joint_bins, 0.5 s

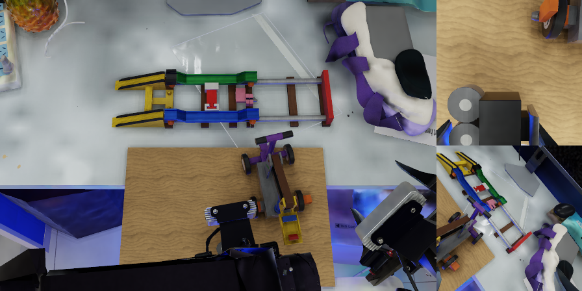R joints 70 21 53 -60 40 -17, 157 -217 285, 82 40 -40, 57 -62 54, 77. L joints -84 111 85 -64 -22 -91, 110 -44 66, 34 4 -94, 14 -99 1, 59. Camera -5 -2 855, 37 -2 -93, -4 -100 1

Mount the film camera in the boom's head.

128 128 128 128 128 128 226 154 108 129 119 168 100 53
